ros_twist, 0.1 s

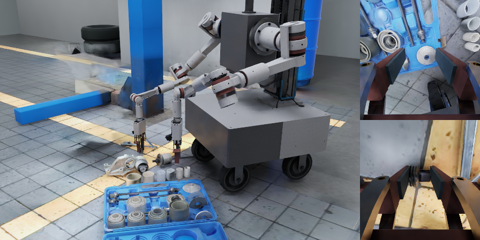R 464 -428 27, 0 0 -100, -74 -67 0, 33. L 420 147 217, -1 1 -100, -42 -91 -1, 50. Camera 935 1620 980, -32 -88 -34, -94 34 0

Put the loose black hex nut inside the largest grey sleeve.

right_twist: {linear: {x: 0.002, y: 0.013, z: 0.063}, angular: {x: 0.02, y: 0.00, z: -0.01}}
right_gripper: {position: 0.022}
left_twist: {linear: {x: 0.000, y: 0.000, z: 0.000}, angular: {x: 0.00, y: 0.00, z: 0.00}}
left_gripper: {position: 0.051}
